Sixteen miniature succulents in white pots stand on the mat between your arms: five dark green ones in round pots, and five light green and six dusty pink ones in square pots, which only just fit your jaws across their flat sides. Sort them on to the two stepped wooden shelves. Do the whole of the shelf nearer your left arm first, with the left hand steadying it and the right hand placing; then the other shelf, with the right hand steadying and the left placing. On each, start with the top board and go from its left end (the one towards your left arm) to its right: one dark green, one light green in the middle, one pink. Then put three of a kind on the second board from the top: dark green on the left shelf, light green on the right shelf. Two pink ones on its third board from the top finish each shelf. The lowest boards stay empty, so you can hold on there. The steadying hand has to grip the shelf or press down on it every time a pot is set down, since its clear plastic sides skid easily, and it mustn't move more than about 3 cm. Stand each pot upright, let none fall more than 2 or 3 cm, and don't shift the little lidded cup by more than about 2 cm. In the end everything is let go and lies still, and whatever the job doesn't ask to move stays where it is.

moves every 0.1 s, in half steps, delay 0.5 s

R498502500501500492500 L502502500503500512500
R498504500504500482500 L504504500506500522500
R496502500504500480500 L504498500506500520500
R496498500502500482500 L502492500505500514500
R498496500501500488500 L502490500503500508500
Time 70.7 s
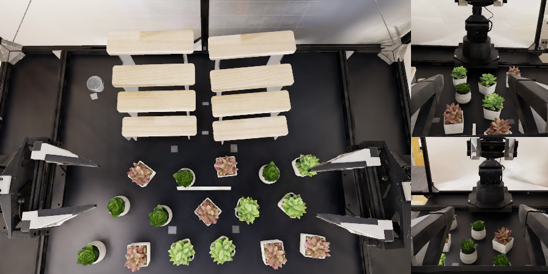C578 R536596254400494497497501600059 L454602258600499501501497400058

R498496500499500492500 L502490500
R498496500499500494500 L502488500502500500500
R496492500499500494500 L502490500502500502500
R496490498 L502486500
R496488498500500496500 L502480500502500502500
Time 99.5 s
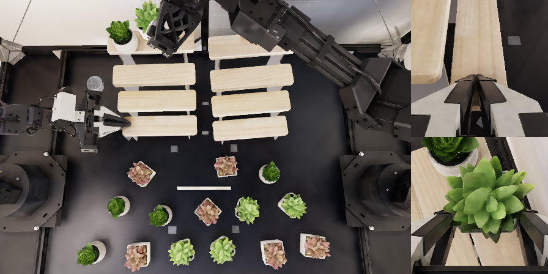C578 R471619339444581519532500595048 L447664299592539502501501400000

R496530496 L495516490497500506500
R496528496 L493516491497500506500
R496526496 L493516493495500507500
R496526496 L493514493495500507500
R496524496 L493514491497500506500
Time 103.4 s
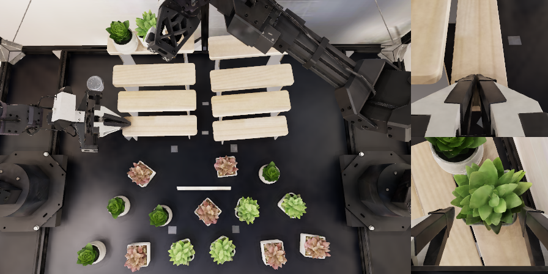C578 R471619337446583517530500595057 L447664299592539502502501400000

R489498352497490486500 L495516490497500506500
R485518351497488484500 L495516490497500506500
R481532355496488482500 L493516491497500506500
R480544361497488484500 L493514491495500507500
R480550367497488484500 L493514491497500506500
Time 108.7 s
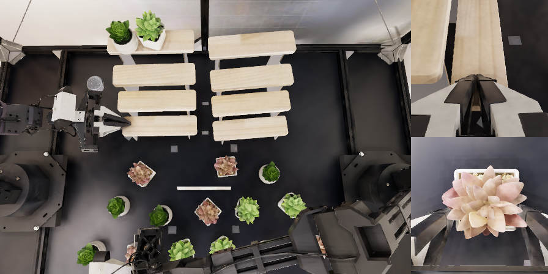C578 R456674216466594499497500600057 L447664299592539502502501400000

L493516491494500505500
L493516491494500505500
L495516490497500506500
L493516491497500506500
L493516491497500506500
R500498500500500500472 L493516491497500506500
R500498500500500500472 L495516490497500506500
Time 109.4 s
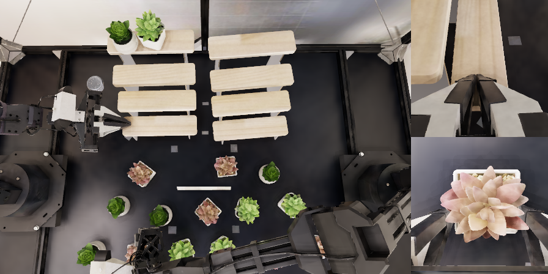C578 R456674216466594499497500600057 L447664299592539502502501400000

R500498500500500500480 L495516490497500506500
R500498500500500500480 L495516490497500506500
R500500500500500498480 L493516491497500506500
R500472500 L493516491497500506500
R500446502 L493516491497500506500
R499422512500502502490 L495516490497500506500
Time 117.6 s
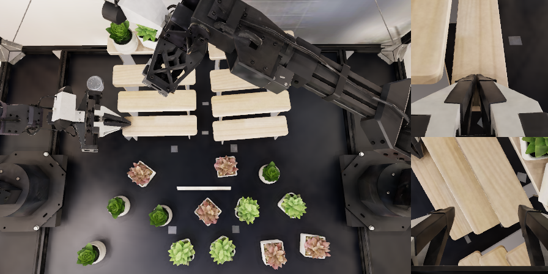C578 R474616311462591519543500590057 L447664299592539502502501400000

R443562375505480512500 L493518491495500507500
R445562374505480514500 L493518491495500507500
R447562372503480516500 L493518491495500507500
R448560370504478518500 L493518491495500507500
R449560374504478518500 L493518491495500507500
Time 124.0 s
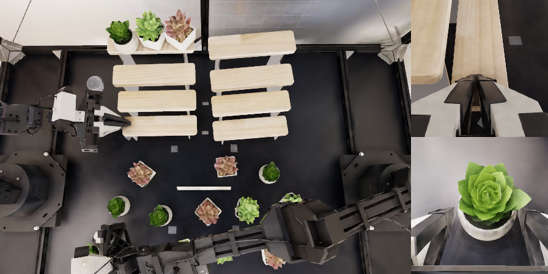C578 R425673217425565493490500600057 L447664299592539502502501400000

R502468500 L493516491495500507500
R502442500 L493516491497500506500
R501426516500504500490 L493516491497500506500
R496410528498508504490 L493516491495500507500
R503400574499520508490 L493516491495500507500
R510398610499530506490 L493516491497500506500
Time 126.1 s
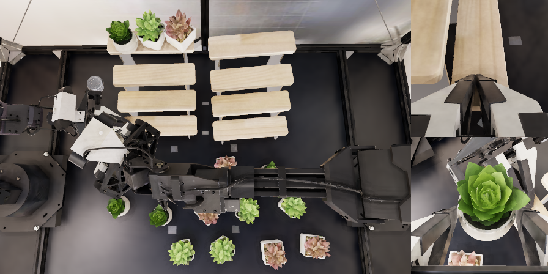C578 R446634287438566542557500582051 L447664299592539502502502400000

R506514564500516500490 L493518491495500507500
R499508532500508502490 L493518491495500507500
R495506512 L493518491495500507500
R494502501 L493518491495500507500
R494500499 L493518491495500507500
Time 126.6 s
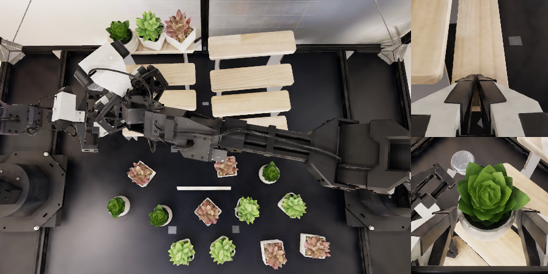C578 R450633316451566557575499566051 L447664299592539502502502400000

R492502499 L493518491495500507500
R494502499 L493518491495500507500
R494502499 L493518491495500507500
R496500498 L493518491495500507500
L493518491495500507500
L493518491495500507500
R498500496 L493518491495500507500
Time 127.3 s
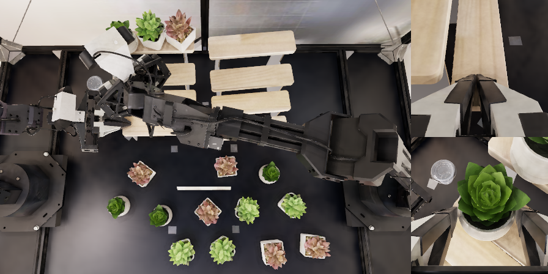C578 R451634320453566558578500563051 L447664299592539502502502400000

L493518491495500507500
R495508507 L493518491495500507500
R493514513 L493518491495500507500
R495518510 L493518491495500507500
R499516510 L493518491495500507500
R501510510 L493516491495500507500
R503504510 L493516491495500507500
R505504510 L493518489495500507500
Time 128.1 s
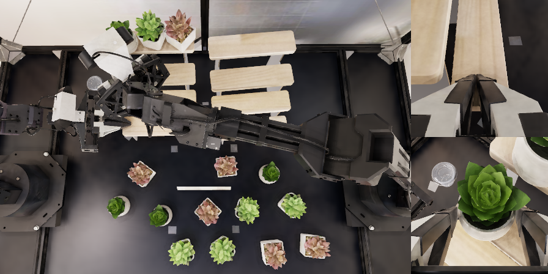C578 R449635321452565559578500563051 L447664299592539502502502400000

R505504510 L493516489495500507500
R505502510 L493516491495500507500
R505502510 L493516489495500507500
R505502508 L493516489495500507500
R503502506 L493516489495500507500
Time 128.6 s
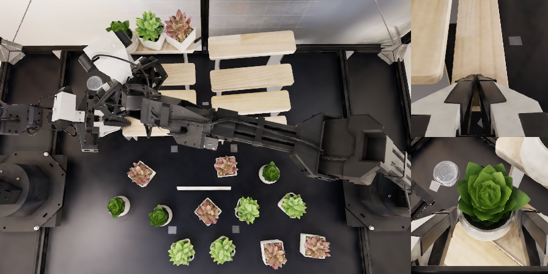C578 R448637321452565558577500564051 L447664299592539502502502400000

L493518489495500507500
R500504498 L493518489495500507500
R500504498 L493518489495500507500
L493518489495500507500
L493518489495500507500
L493518489495500507500
L493518489495500507500
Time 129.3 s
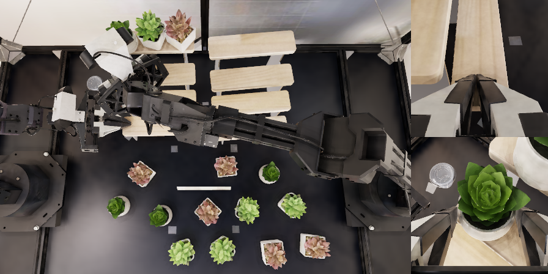C578 R449637322452565559577500563051 L447664299592539502502502400000

L493520489495500507500
L493518491495500507500
L493518491495500507500
R500500498500500500514 L493518491495500507500
R500500500500500500508 L493518489495500507500
R500502500500500500506 L493518491495500507500
L493518489495500507500
R502494500 L493518489495500507500
R502494500 L493518489495500507500
R502484496 L493518489495500507500
R503470490 L493518489495500507500
R510448479 L493516491495500507500
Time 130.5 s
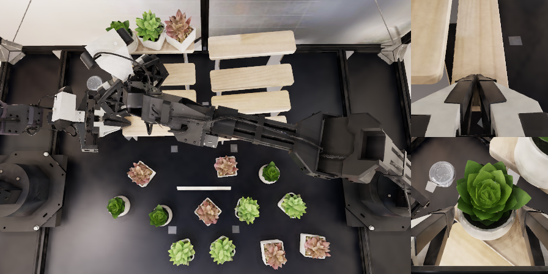C578 R449637322452566559577500563057 L447664299592539502502502400000

R516428473 L493516489495500507500
R516422454500496502500 L493516489495500507500
R513430441500494500500 L493516489495500507500
R501458402496488496500 L493516489495500507500
R490476368492482495500 L493516489495500507500
R484498345489478493500 L493516489495500507500
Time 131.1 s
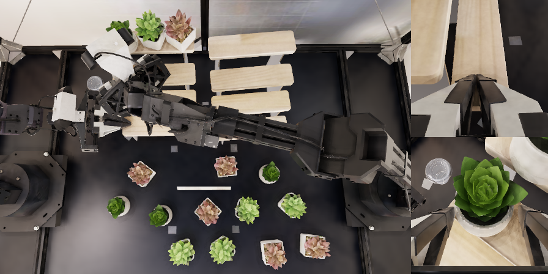C578 R451634321454566559578499562057 L447664299592539502502502400000

R482512339489476493500 L493516489495500507500
R482528343489478491500 L493516491497500506500
R483532351491480491500 L493518489495500507500
R485548357491480491500 L493516491495500507500
R483566357491480489500 L493518489495500507500
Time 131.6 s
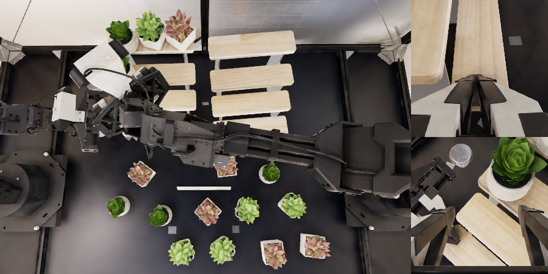C578 R451629302452570552573499568057 L447664299592539502502502400000

R484576363491482489500 L493518489495500507500
R484580365493482489500 L493518489495500507500
R487574381493484493500 L493518489495500507500
R491568394493486493500 L493518489495500507500
R493552422496490496500 L493518489495500507500
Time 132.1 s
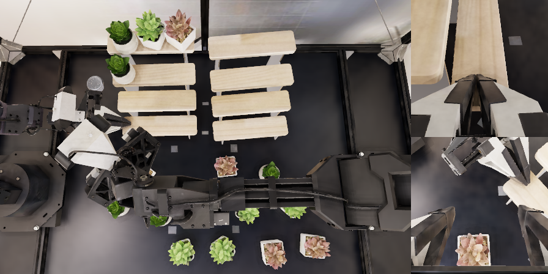C578 R447638271450577539561499579057 L447664299592539502502502400000

R495536442498494498500 L493518489495500507500
R495518466 L493518489495500507500
R496508482 L493518489495500507500
R497502492 L493518489495500507500
R499500494 L493518489495500507500
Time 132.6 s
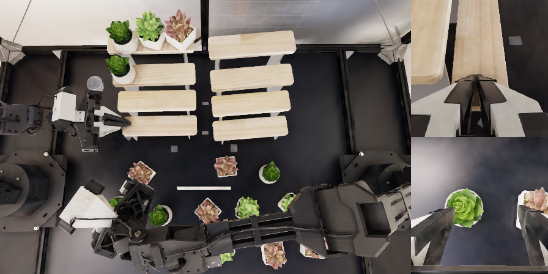C578 R444653247451582530551499586057 L447664299592539502502502400000

R499498494 L493518489495500507500
R499498494 L493516491495500507500
R499498494 L493518489495500507500
R499500494 L493518489495500507500
R499502494 L493518489495500507500
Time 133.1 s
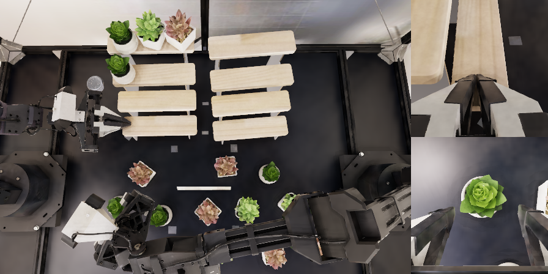C578 R444656244451582529550499586057 L447664299592539502502502400000

L493518489495500507500
L493518489495500507500
L493516489495500507500
L493516491495500507500
R494520503 L493516491497500506500
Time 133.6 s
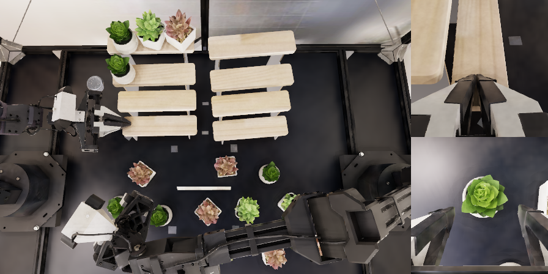C578 R444656243451582529551499586057 L447664299592539502502502400000

R488542503 L493516489495500507500
R486552505 L493516489495500507500
R487548507498500500500 L493516489495500507500
R491526509 L493516489495500507500
R495512510 L493518489495500507500
R497502512 L493516491497500506500
R497500512 L493518489495500507500
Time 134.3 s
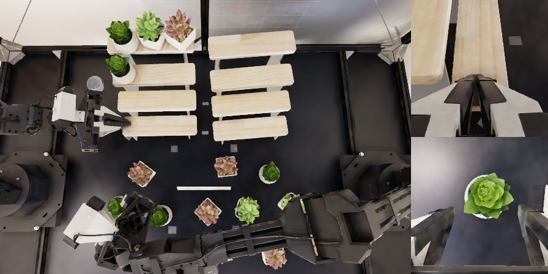C578 R443661243451582529550499586057 L447664299592539502502502400000

R499502512 L493518489495500507500
R499500512 L493518489495500507500
R499500510 L493518489495500507500
R501500506 L493518489495500507500
L493518489495500507500
L493516491495500507500
L493518489495500507500
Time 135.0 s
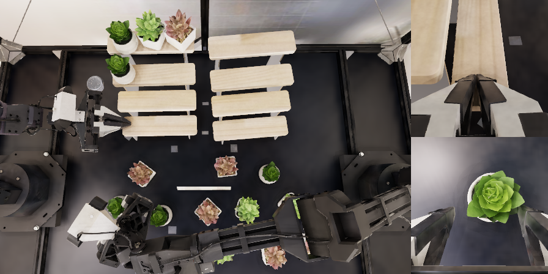C578 R442665243451582528550500587057 L447664299592539502502502400000

R496520504 L493518489495500507500
R491540509 L493518489495500507500
R489554511 L493518489495500507500
R487546513 L493518489495500507500
R491526507 L493518489495500507500
R492510505 L493518489495500507500
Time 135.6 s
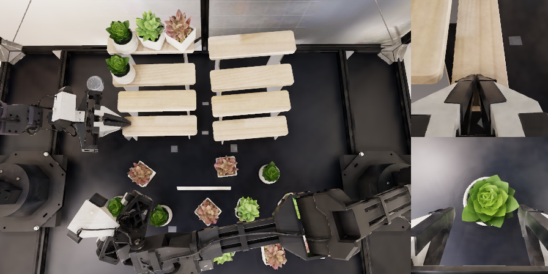C578 R441665244451582528550500586057 L447664299592539502502502400000

R494498501 L493518489495500507500
R496498502 L493516491495500507500
L493516491495500507500
L493518489495500507500
L493518489495500507500
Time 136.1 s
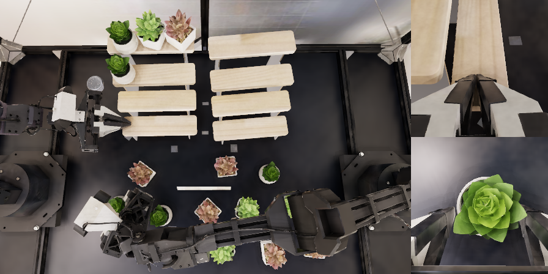C578 R440674245452583528550500586057 L447664299592539502502502400000

L493518489495500507500
L493516489495500507500
L493516489495500507500
L493516491497500506500
L493518489495500507500
R500500500502498500472 L493516489495500507500
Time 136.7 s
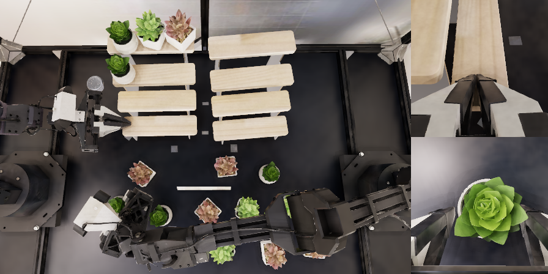C578 R440673245451583528550500586057 L447664299592539502502502400000

R500502500502498500472 L493516489495500507500
R500500498500500500479 L493516489495500507500
R502502498500500500479 L493518489495500507500
R502502498500500498479 L493518489495500507500
R502472498 L493518489495500507500
R502440498 L493518489495500507500
R505414510500502500490 L493518489495500507500
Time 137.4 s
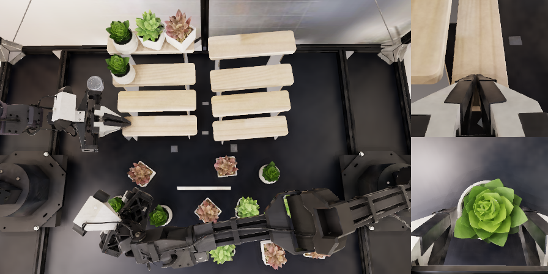C578 R439673246451582529550500586051 L447664299592539502502502400000

R506394524498506504490 L493518489495500507500
R515370559499514508490 L493516491495500507500
R526360594499520508490 L493518489495500507500
R539372625500526504490 L493518489495500507500
R546386638500530504490 L493518489495500507500
R550402638500530504490 L493518489495500507500
R552410636500530504490 L493518489495500507500
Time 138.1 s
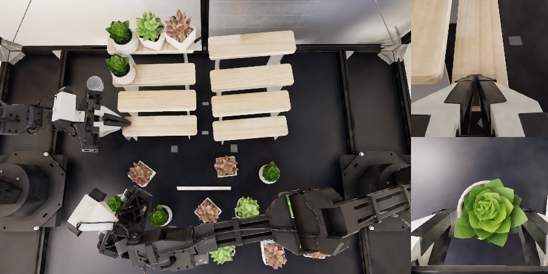C578 R442663248454584530553498585051 L447664299592539502502502400000

R552418638500530504490 L493518489495500507500
R554426640500532504490 L493518489495500507500
R557438644500532504490 L493518489495500507500
R559446645500532504490 L493518489495500507500
R554468634500530502490 L493516489495500507500
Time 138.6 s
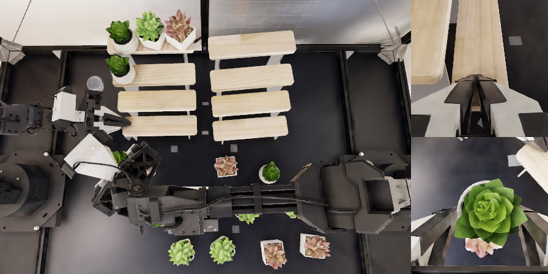C578 R451643277461583539569498573051 L447664299592539502502502400000

R549482620500526502490 L493516489495500507500
R536488587500520504490 L493516489495500507500
R524492562500514504490 L493516491497500506500
R510492527500508504490 L493516489495500507500
R501492506 L493518491495500507500
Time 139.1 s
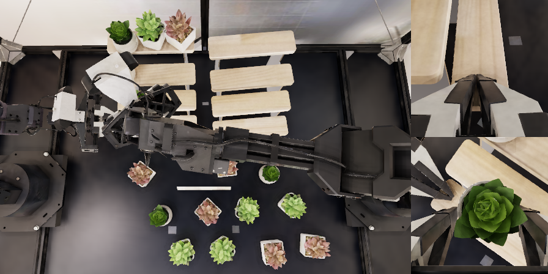C578 R462635307471583547584498555051 L447664299592539502502502400000

R498492498 L493518491495500507500
R498492496 L493518489495500507500
R498494496 L493518489495500507500
R498494496 L493518489495500507500
R498492496 L493518489495500507500
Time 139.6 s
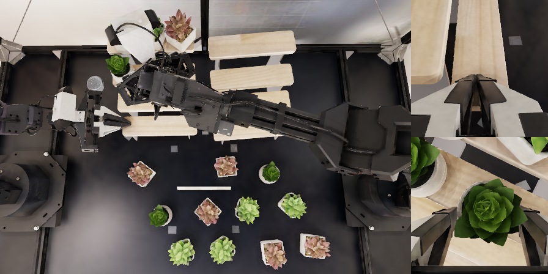C578 R468635321476583550589499546051 L447664299592539502502502400000

R498494496 L493518489495500507500
R498494496 L493516491495500507500
R498494496 L493516489495500507500
R500494498 L493518489495500507500
R498494496 L493516489495500507500
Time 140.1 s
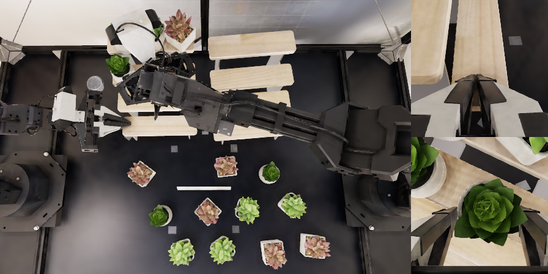C578 R468635321475583550589499545051 L447664299592539502502502400000

R500494498 L493516489495500507500
R500494500 L493516491497500506500
R500496500 L493518491495500507500
R500496500 L493518491495500507500
R500496500 L493516489495500507500
R500496500 L493516489495500507500
R500496500 L493518489495500507500
R500496502 L493518489495500507500
L493516489495500507500
L493516489495500507500
L493518489495500507500
R497506508 L493518489495500507500
R491512517 L493516489495500507500
R493518515 L493516491495500507500
R499534512 L493518489495500507500
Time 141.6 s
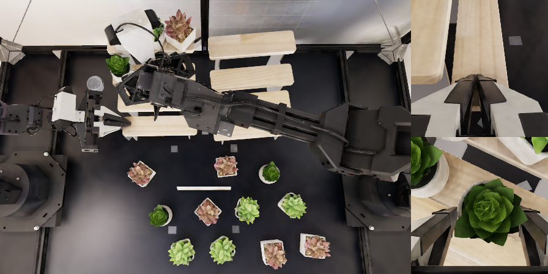C578 R468635321475583550589500545051 L447664299592539502502502400000

R503542512497498494490 L493516489495500507500
R503540512497498494490 L493516491497500506500
R505540512497500492490 L493518491495500507500
R507536509499500492490 L493518491495500507500
R507536509499500492490 L493516489495500507500
R505534508499500492490 L493516489495500507500
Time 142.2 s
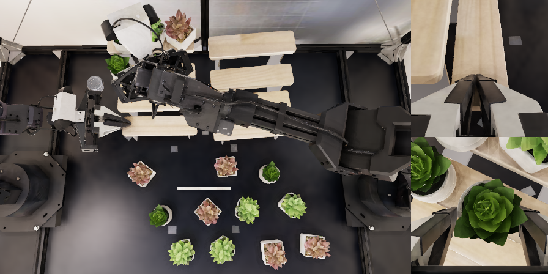C578 R466632321472581551589502546051 L447664299592539502502502400000

R505530508499500492490 L493518489495500507500
R505518506 L493518489495500507500
R502506502 L493516489495500507500
L493516489495500507500
L493518489495500507500
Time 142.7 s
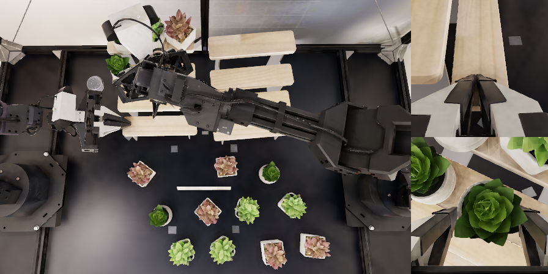C578 R466634322473582550589501546051 L447664299592539502502502400000

L493518489495500507500
R500500500500500500514 L493516489495500507500
R500500500500500500508 L493516489495500507500
R500500500500500500506 L493518489495500507500
L493518489495500507500
L493516489495500507500
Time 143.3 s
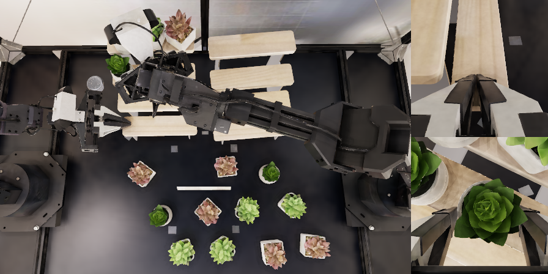C578 R466637322475583550589499546051 L447664299592539502502502400000

L493516489495500507500
R498484496 L493518489495500507500
R495466490 L493518489495500507500
R497448486 L493516489495500507500
R500440482 L493516489495500507500
R511456467498498500500 L493518489495500507500
R518472456496498500500 L493518489495500507500
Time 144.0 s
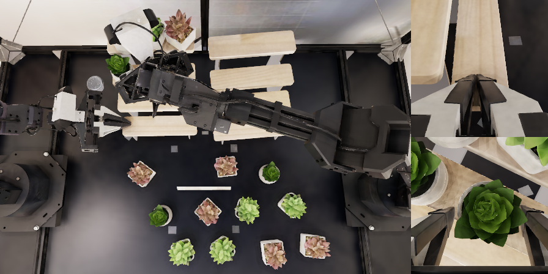C578 R467636322475583550589499546057 L447664299592539502502502400000

R550488425490496499500 L493516489495500507500
R576500403486496499500 L493516489495500507500
R599514397486494497500 L493518489495500507500
R607528396488494495500 L493518489495500507500
R612538402488494495500 L493516489495500507500
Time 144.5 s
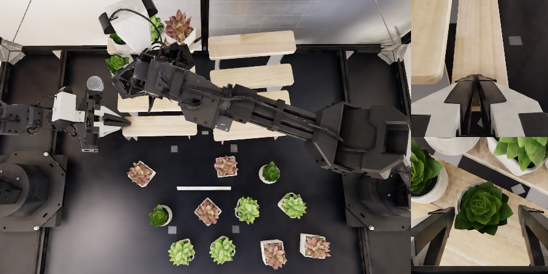C578 R469629320477584549589497545057 L447664299592539502502502400000

R614544406490494497500 L493516489495500507500
R614546408490494497500 L493518489495500507500
R616548407492492497500 L493518489495500507500
R614550408492492495500 L493516489495500507500
R614554408492490495500 L493516491495500507500
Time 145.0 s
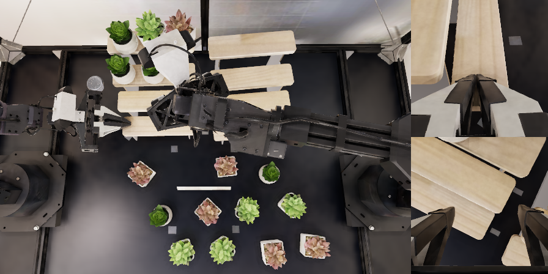C578 R490634301480589540588498547057 L447664299592539502502502400000

R617556411493490495500 L493516491495500507500
R617558413493490495500 L493518489495500507500
R608554422493488495500 L493518489495500507500
R597552433495488492500 L493516489497500506500
R574542449495492494500 L493518489495500507500
